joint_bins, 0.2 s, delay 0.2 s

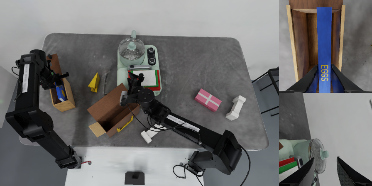R joints 50 89 60 18 21 -67, 366 35 268, 86 45 -23, 34 -19 92, 30. L joints 16 108 101 -78 2 -6, 356 410 150, 5 1 -100, 39 -92 1, 15. Camera 4 11 941, 39 -3 -92, 2 -100 4

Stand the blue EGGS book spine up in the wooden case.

128 128 128 128 128 128 91 129 128 113 143 130 129 0
